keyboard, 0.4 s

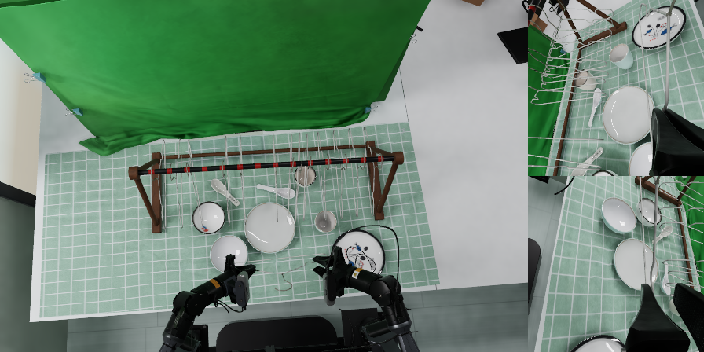R 157 1277 55, -67 68 30, -9 -48 87, 26. L -38 1290 43, 69 59 42, 7 51 -86, 2. Camera 1524, 0 97 24, 100 0 0

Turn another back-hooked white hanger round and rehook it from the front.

L> a1 f1 w1 x2
